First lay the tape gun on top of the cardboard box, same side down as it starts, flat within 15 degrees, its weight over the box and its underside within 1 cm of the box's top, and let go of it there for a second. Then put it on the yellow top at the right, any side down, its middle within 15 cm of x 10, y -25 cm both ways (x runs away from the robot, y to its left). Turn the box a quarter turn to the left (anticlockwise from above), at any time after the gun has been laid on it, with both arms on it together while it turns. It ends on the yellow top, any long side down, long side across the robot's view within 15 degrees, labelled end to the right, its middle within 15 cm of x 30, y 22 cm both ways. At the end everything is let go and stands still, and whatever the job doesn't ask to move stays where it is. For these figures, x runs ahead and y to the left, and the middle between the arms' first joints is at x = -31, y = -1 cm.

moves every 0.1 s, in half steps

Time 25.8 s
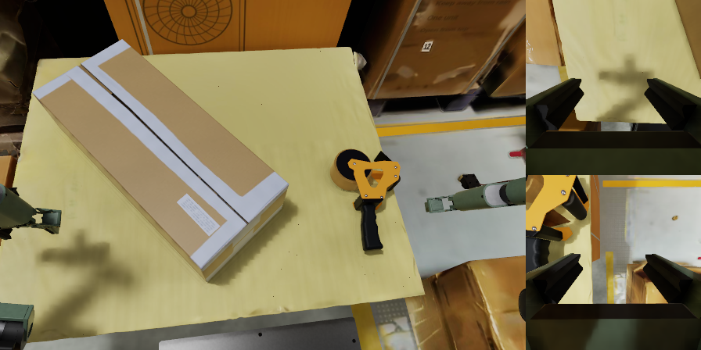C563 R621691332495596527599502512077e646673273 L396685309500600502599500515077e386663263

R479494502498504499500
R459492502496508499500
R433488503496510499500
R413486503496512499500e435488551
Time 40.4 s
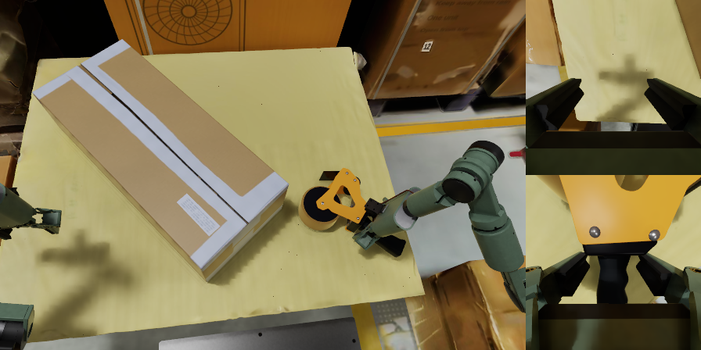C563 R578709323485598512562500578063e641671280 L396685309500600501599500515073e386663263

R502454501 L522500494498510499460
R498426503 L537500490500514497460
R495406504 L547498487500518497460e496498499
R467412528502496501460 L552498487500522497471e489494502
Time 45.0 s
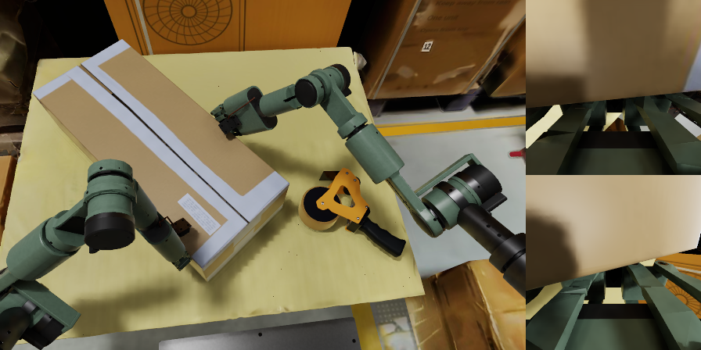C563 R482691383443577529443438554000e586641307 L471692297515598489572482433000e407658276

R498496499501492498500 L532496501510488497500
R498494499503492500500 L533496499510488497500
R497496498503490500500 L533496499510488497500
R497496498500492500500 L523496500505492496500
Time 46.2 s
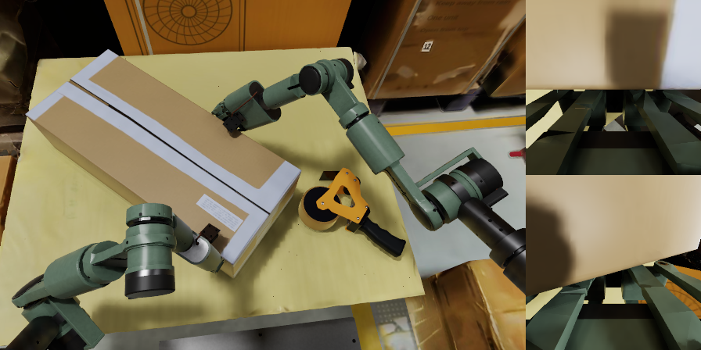C563 R483690384442579522433439542000e584637309 L487690297517598505584488447000e420660275

R512458524 L494460488
R512428524 L492432481e519472532
R514406518 L487410470e529456544
R508444509 L493444482
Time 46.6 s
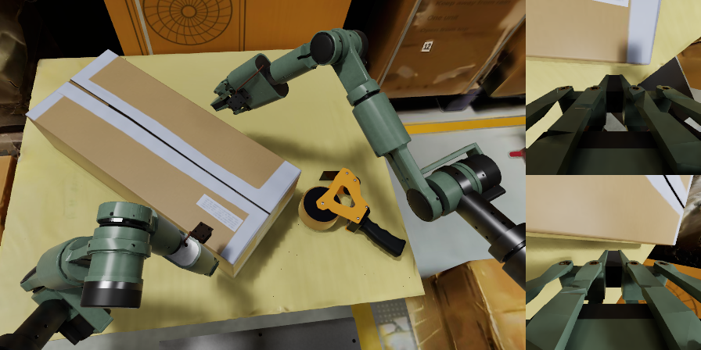C563 R485674387441578521434438542000e580631310 L485676293518598506585487448000e424655280

R500488500 L501486498
R503502500 L500498500
R503498500 L500496500
R500500500 L500500500
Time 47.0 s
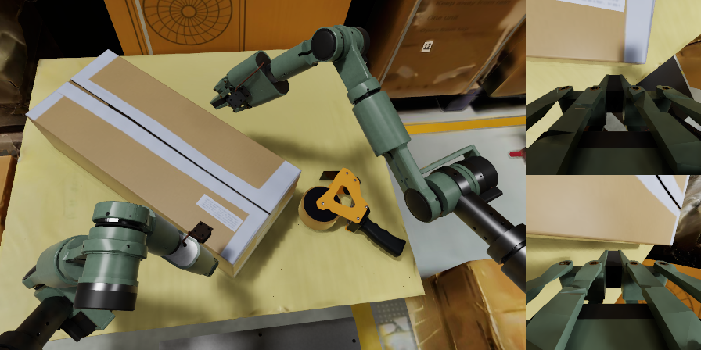C563 R485673387441578521434438542000e579631310 L485675292518598506584488448000e424653281

R500500500 L500500500
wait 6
R501486498 L484496515
R502472497 L466494532
R517468480494510501500 L446490552500496500500
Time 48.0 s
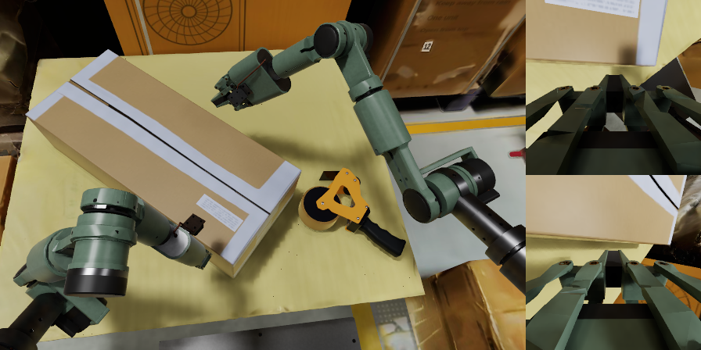C563 R486671387441578521434438542000e579630309 L482674296518598506584488448000e421653282

R531468465490522500500 L431486566500494497500e423476520
R542484457486528499500 L422484574498480493500e413480510
R549500447483534500500 L417484581497466490500
R552506444483534500500 L413486583498464489500
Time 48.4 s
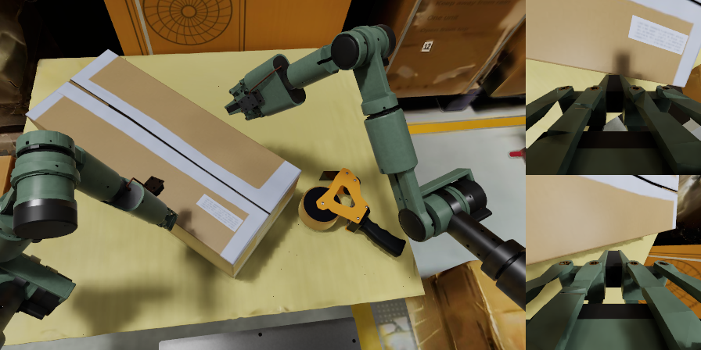C563 R494666378445580525446443562000e579639304 L466671311522597507590483460000e405649284

R552506444483534500500 L413488583498464489500
R551506445483536500500 L413492583497464488500
R549504444483534500500 L413494583497464488500
R552504444483534500500e518530483 L412496582497464488500
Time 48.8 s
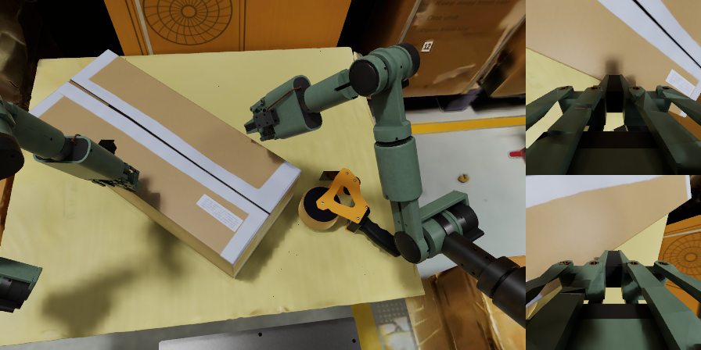C563 R506667364453584528469455584000e580648296 L445668332529595513595472490000e389647282

R551504445483536500500e520526487 L413496580498464489500
R551504445486534499500 L415498581498464489500e469492495
R551502445484534501500 L413500583497464488500e476488499
R551502445483536500500 L413498583497462488500
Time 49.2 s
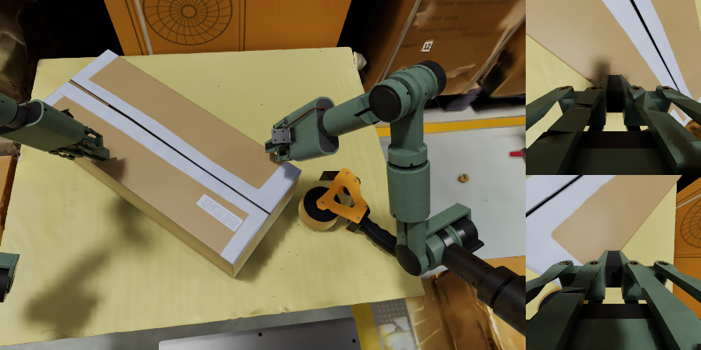C563 R518667352461588529494466594000e582653292 L426669350533592520592464517000e382644280

R552504444483536500500e512514494 L413498583497464488500
R550504443482534501500e518514499 L413498583497464488500
R552506447483534500500 L416496582498464489500
R549516447483536500500 L416498582498464489500
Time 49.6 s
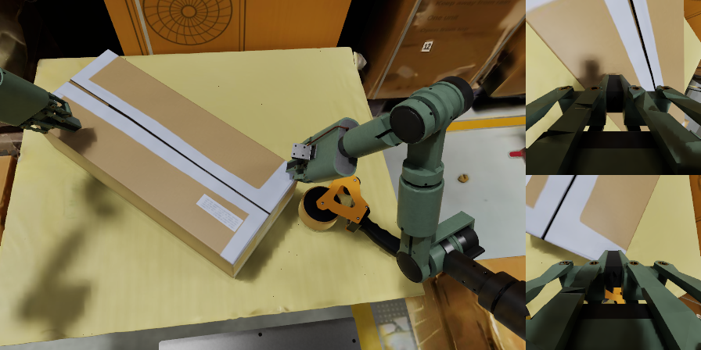C563 R529669340469591526521480596000e583657290 L407669368535590527580457541000e377638282

R547524447483534500500 L413498583497464488500
R544536451483536500500e522526481 L413496583498464489500
R541544455483536500500e529528481 L413496583498464489500
R536546465484530501500 L424496575498468489500
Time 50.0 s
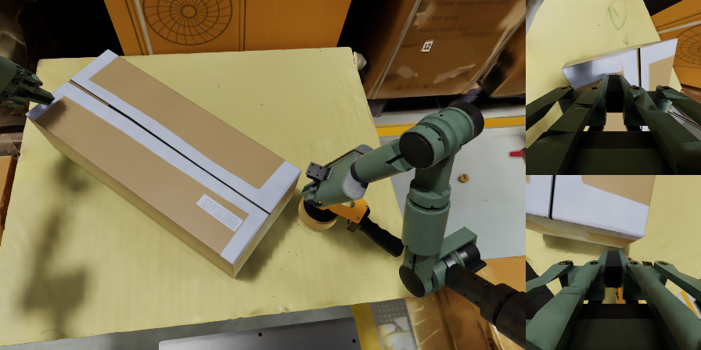C563 R538676330475594522547492588000e586662284 L388669385534587535562451562000e375629287

R527544470486528499500 L434494565499472492500
R518534479488520499500 L451496549498480493500
R512524484493512500500e524512498 L467494535499486494500
R506512492497506500500e524508505 L484494518500492497500
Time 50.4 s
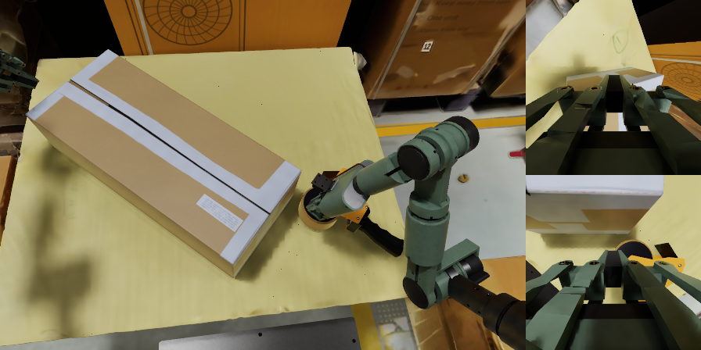C563 R541683326478596518558499581000e588666280 L379669394533586538550449570000e375619292

R504502501 L496498505
hold
hold
hold
R491508506 L501520498
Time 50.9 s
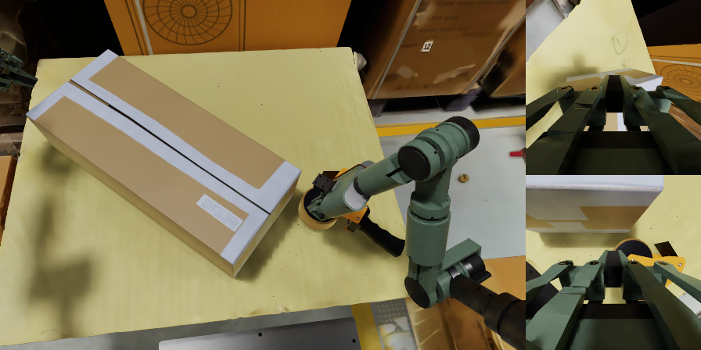C563 R542683326478596518559499581000e589666281 L378669395533586539549449571000e375619292

R486518512 L502540497
R478526519 L501562496
R472530521e513500510 L502574494
R472526521e517498518 L503574492502500501500
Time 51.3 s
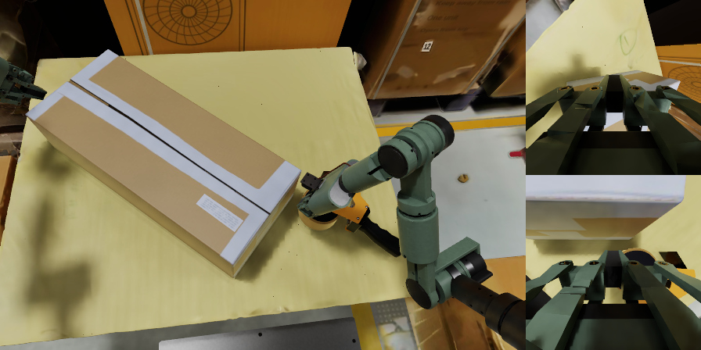C563 R536689330477596517558499581000e590666281 L379682394533586539549449571000e375626289

R476520522 L503568492
R480514517 L511550488
R481510516 L518536486
R480504513e506490519 L515518486
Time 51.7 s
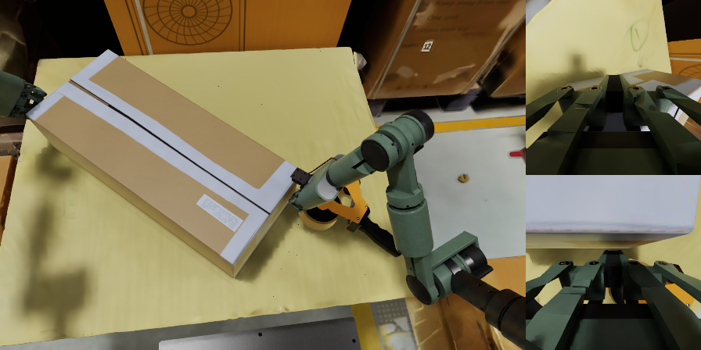C563 R532692333478596517558499581000e590665282 L381691392532586539550449570000e376633286

R480500513e508488526 L513506490
R491500508 L506504495
R496500505
R498498503
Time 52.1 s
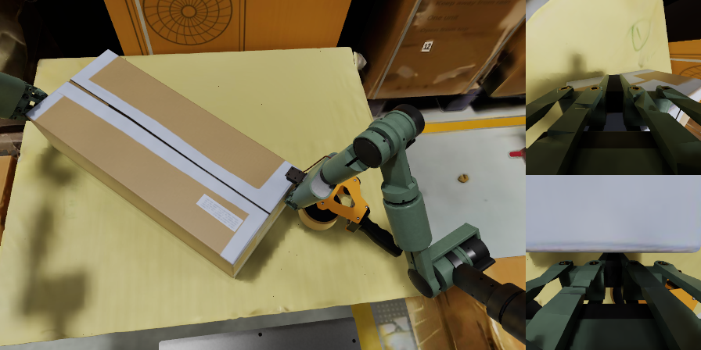C563 R530692334478596517558499582000e591664285 L381691391532586540549449571000e376635284

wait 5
R500498513500496500500 L501500486496498499500
R503496522502492501500 L496498472492494501500
R504494528502492501500 L494500468489494502500
R506494529502492501500 L497502470489494502500
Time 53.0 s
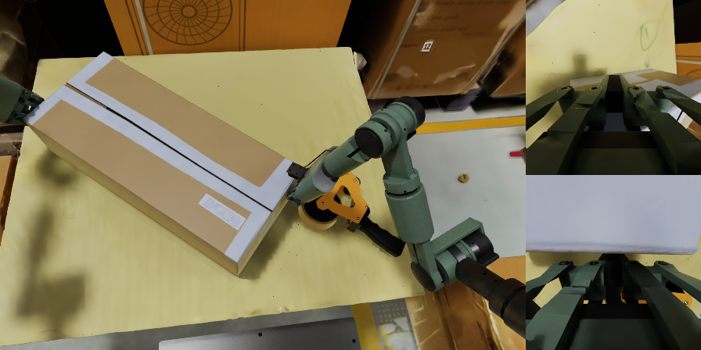C563 R532692337478596514553499585000e593663288 L380691387529589536546454576000e375636283

R503492530504492501500e521488528 L498500473489492502500
R500494523504494501500e519490524 L498500479492496501500
R500496523502494501500 L498500479493496502500
R500496527502492501500 L498500473492492501500
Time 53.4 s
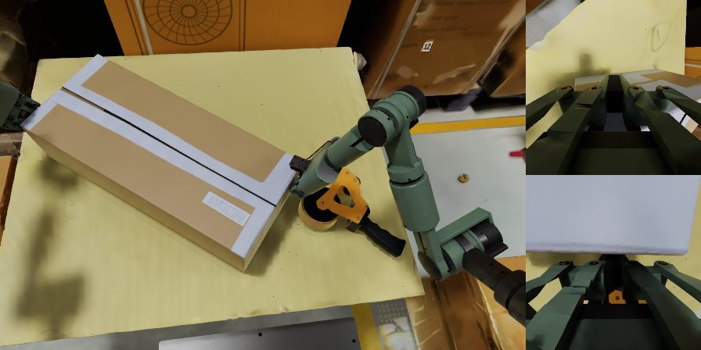C563 R533692342477596514548499588000e596661293 L378691382525591532543460581000e375636283

R500494530504490501500 L497500470490492500500
R500494530504492501500 L497500470489494502500
R500492530503492500500 L497498470489494502500
R498492519502494501500 L499498482494496501500
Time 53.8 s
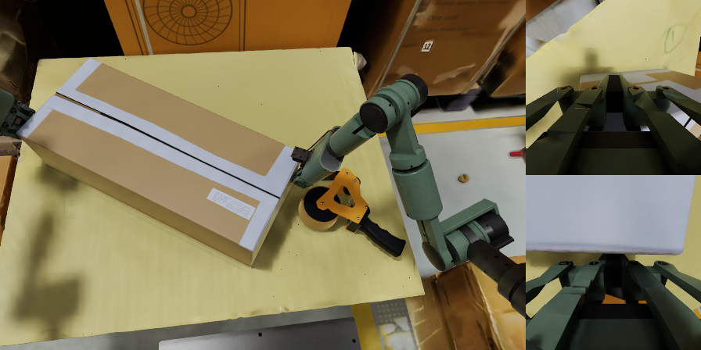C563 R534692347478596514543497590000e597658296 L377691376522594527539466586000e374637282

R497492520503494502500 L500500480494496501500
R498494526504492501500 L500502473490492500500
R499494529504492501500 L499502472490492500500
R499492529504490501500 L499500472490492500500
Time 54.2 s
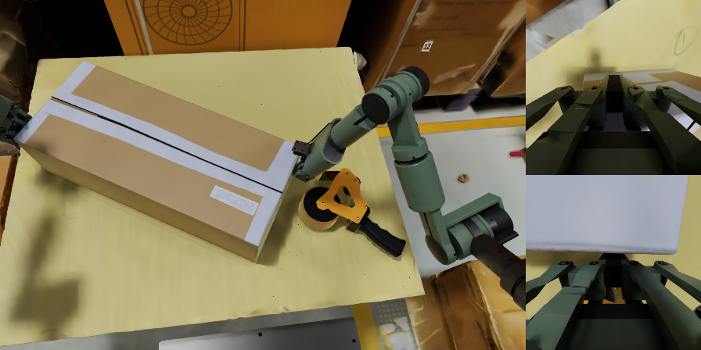C563 R535691352477596514537495593000e599656299 L375691371520596522534472590000e373637281

R497492530503490502500 L498502469490490500500
R497494520 L502500481494494501500
R496494519503494500500 L502500481494494501500
R495494526504490501500 L502502474491492498500
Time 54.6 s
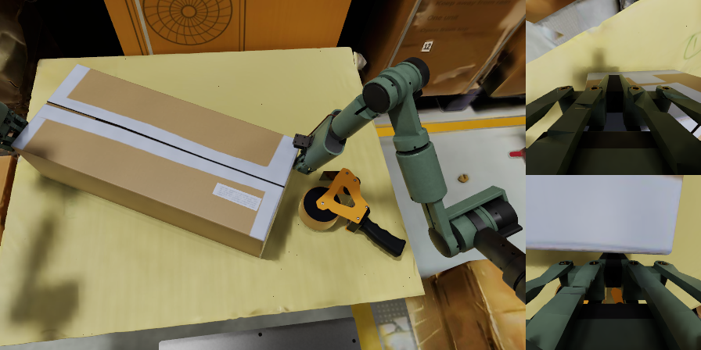C563 R535690356476596514531494595000e600654302 L375691366517597518529477593000e373638280

R495494531504492501500 L501502471491492498500
R493494530504492501500 L503500470490490500500
R494494528504490501500 L501498468490490500500
R496494519503494502500 L502498481493494500500
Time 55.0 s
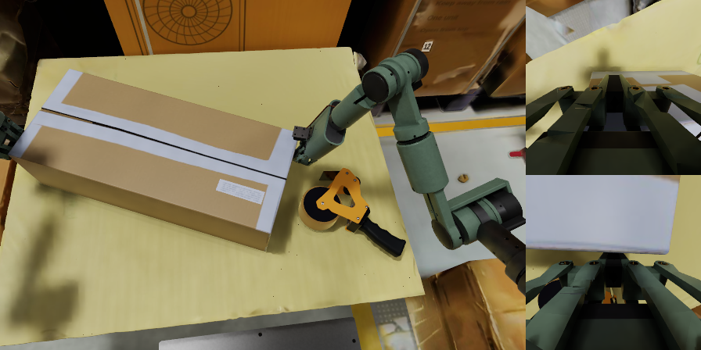C563 R535690361476596514525492596000e600651304 L374691360516598513523484596000e373639279

R494492521503494502500e490494503 L504500481493494500500
R492494527504490501500e488490503 L505500474493492500500
R490496530504490501500 L504502471493492500500
R490496530506490502500 L504502471491490498500
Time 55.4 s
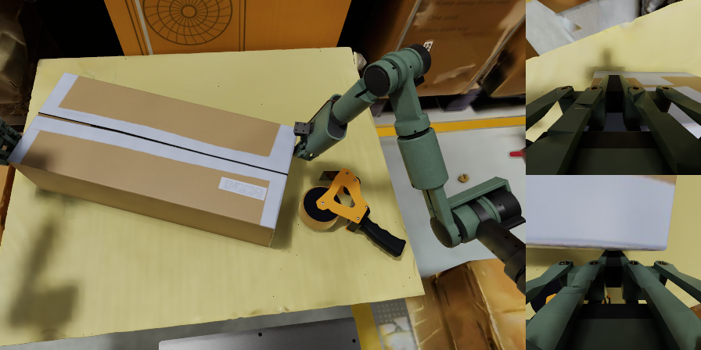C563 R535689365475596514519490598000e599650305 L374691354515599509517489598000e373640279

R477492548509484504500e495480516 L504502471491490498500
R489492529503494502500 L504502481494494501500
R490494520503494502500 L506500479493494500500
R490494527506492502500 L508500473491490498500
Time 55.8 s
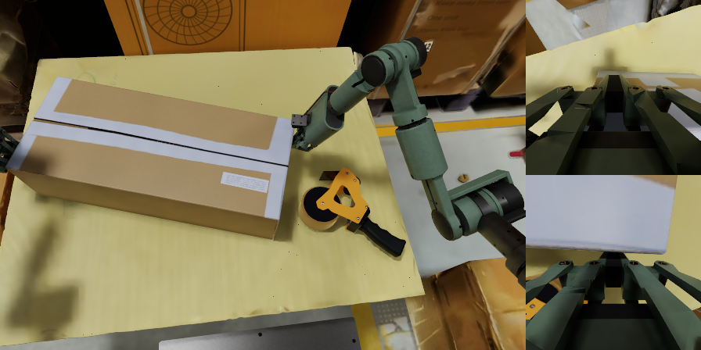C563 R534689371474595516513487598000e599647308 L374691349514599504511494599000e373641278

R489494529506490502500 L507500470493490500500
R489494529505490504500 L507500470493490500500
R489492529505490504500 L509502472491490498500
R490492520504492501500e486490502 L507502480494492498500
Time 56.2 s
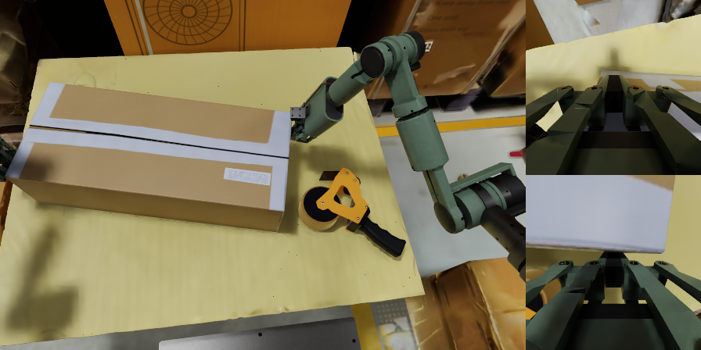C563 R533689376472595516506485599000e599645310 L374691344513599500505499600000e373643277

R487494520504492501500e484490501 L507500480496494499500
R482496524505492504500 L509500474493492500500
R484494528505490504500 L511502471491490498500
R465492547510484507500e486478512 L510500473493488500500
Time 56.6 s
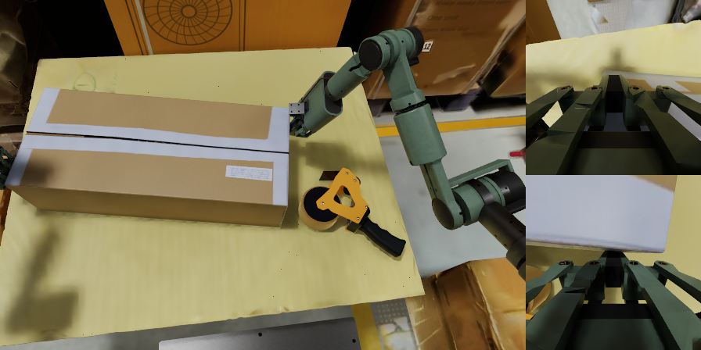C563 R532688379472595516500483599000e597642311 L375691338513599495498505600000e374644276

R478492536509490504500 L510500473493488500500
R459490552511486508500e483478510 L508502479493492500500
R456482552513490510500e481478508 L510502480493494500500
R474492538508490506500 L511500476493492500500
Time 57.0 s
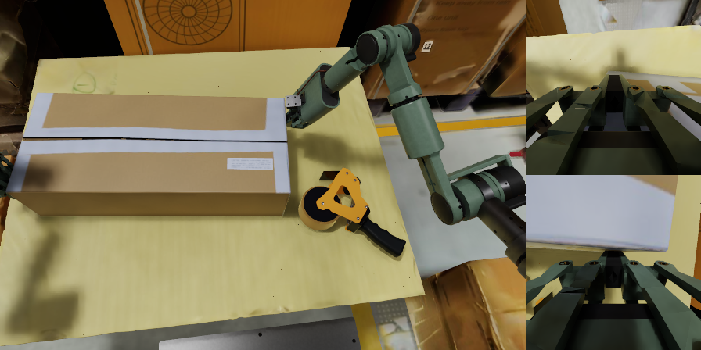C563 R529689387469593519493478597000e596639312 L377692332513599491492510599000e374646275

R479494524505488504500 L512498474493490500500
R481492526506490505500 L512498474493490500500
R481492526506490505500 L512500474493490500500
R483494520505492504500 L511502478496490499500
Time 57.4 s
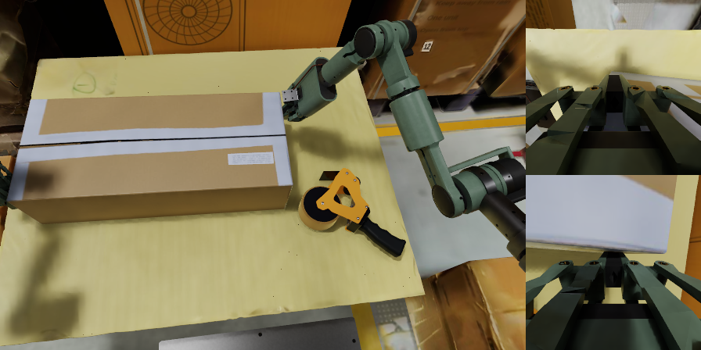C563 R527689392467592520486474596000e595636314 L378691327513598487484515598000e375647274

R506474515 L493480490
R528456509 L473460492
R530428503500500503540e506484509 L470430490500500500540
R530410497500500500540e498474513 L472408487500500500540
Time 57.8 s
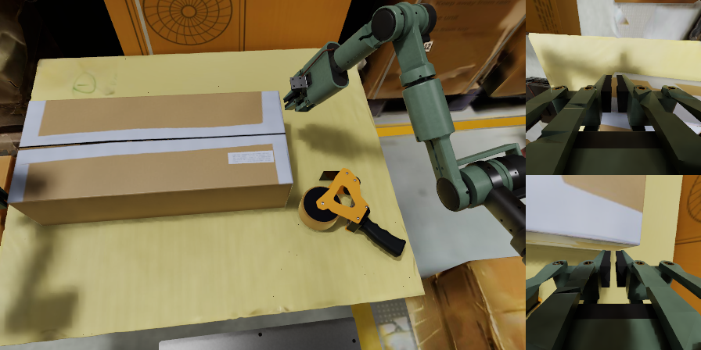C563 R530676393464591520484473595016e596633316 L374680324515598487483516597016e373644276

R525404486500500500540 L478402479500500500540
R521404476500500500540 L483404470500500500540
R514446485500500500535 L492446484500500500535
R502488497500500500523 L498488499500500500525e488490499
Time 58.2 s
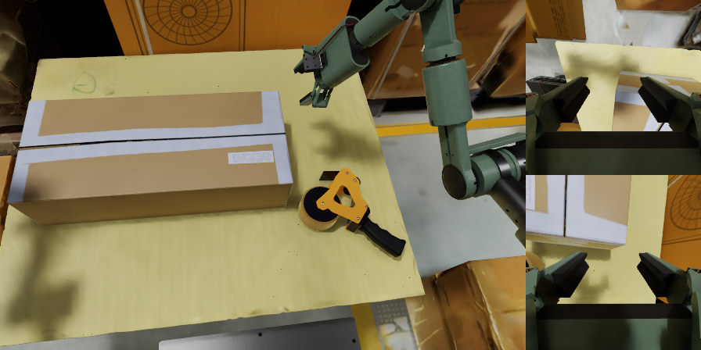C563 R533660390463591521484472595069e596628319 L372665321515598487483515597069e370637280

R500500500500500500509 L500500500500500500511e489498494
hold
hold
hold
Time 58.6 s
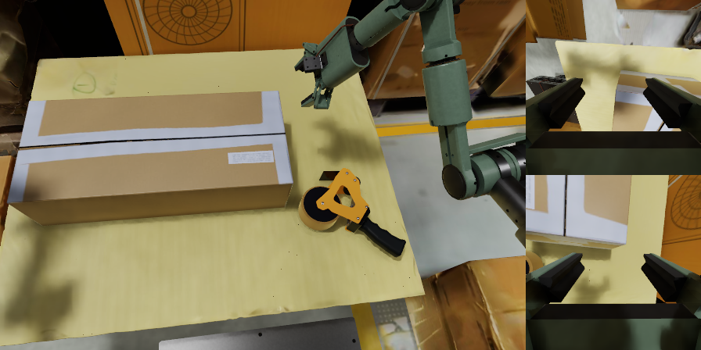C563 R533660390463591521484472595074e596628319 L372665321515598487483516597075e370636279

hold
hold
hold
hold
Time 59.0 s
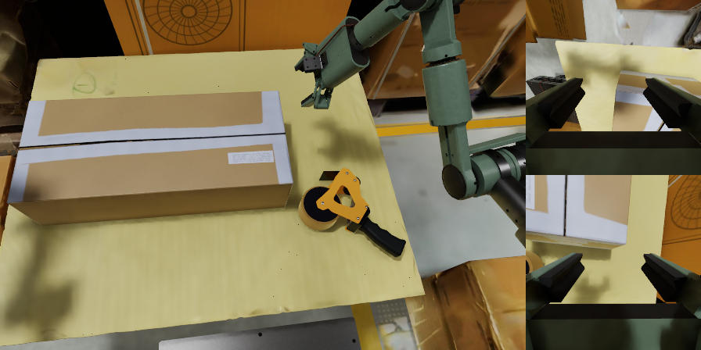C563 R533660390463591521484472595074e596628319 L372665321515598487483516597075e370636279

hold
hold
hold
hold
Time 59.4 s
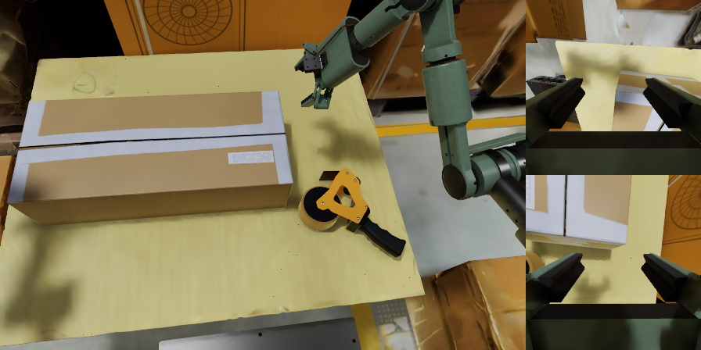C563 R533660390463591521484472595074e596628319 L372665321515598487483516597075e370636279

hold
hold
hold
hold
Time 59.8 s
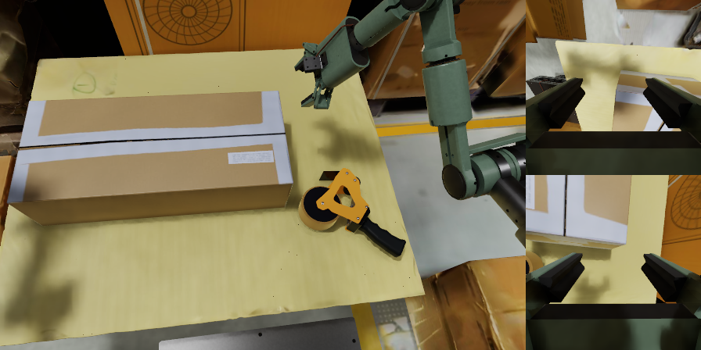C563 R533660390463591521484472595074e596628319 L372665321515598487483516597075e370636279

done
